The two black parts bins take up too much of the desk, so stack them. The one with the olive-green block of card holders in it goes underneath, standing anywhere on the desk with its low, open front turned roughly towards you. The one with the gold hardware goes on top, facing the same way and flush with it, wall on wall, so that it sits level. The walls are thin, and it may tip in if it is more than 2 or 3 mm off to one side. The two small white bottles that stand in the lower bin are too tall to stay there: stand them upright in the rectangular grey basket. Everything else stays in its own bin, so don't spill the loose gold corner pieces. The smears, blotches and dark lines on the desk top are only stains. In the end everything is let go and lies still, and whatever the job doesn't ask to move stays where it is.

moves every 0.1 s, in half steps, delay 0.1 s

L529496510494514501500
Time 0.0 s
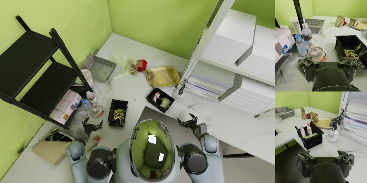C564 R593779336476561575596501530103e600728190 L429778329516558580598501479103e450743188

L559492520488528504500
L547486519493524504500e412488517
L546488517493522504492e391466518
L560494517488528504492
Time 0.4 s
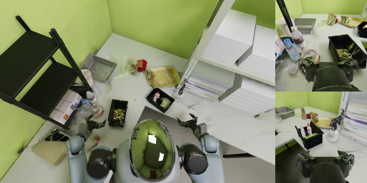C564 R593779336476561575596501530103e600728190 L438777333528564571593501463101e430739193

L549492514493524504494
L546500508490524507494e362406555
L562494516487528506500e339386595
L547500510490524507500
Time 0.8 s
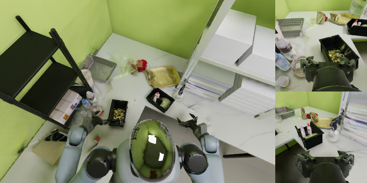C564 R593779336476561575596501530103e600728190 L448774337537569562586500448093e404724202

L546500511492520506495
L559496520491522504495e411418622
L554494520492524506500e423420625
L552498519493522508493
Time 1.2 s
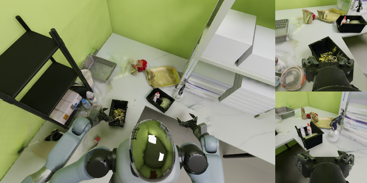C564 R593779336476561575596501530103e600728190 L461773340545575549574499433087e382703229

L557496525493520508494
L562494525493522508500
L536498518497514508500
L533500517497510508493
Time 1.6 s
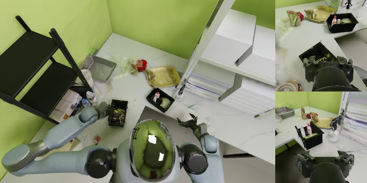C564 R593779336476561575596501530103e600728190 L472772345548578540565499424082e376684256

L556500519494512505494
L563498524497516508500
L541504515498510505500
L542502517497508504493e542456580
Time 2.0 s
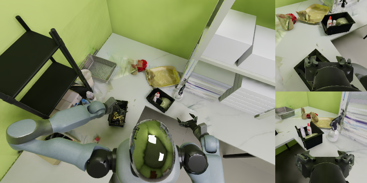C564 R593779336476561575596501530103e600728190 L483772348547582533558499419076e382667280

L556502524497506504493e556450595
L563500529498508505495
L542504517497506504500
L542502522499502503493
